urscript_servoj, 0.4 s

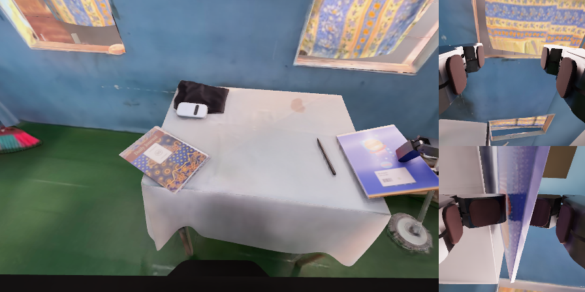R joints 127 -13 -116 -59 -19 -99 1, 418 -456 43, 27 96 -7, 2 7 100, 0. L joints -140 -12 4 35 -55 76 33, 655 833 108, 95 -25 17, -17 5 98, 102. Torso joints 0. Base. Head 0 50. Camera 62 -1 503, 65 0 -76, 1 -100 0
servoj([2.2079, -0.2333, -2.0267, -1.0347, -0.3280, -1.7273, 0.0239]) # right
rq_move(255) # right
servoj([-2.4409, -0.2121, 0.0619, 0.6127, -0.9519, 1.3207, 0.5766]) # left
rq_move(0) # left
set_torso([0.000])
set_base([0.000, 0.000, 0.0000])
set_head([0.0003, 0.8680])

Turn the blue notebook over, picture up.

servoj([2.2046, -0.2400, -2.0145, -1.0144, -0.2769, -1.7433, 0.0384]) # right
set_base([0.000, 0.000, 0.0004])
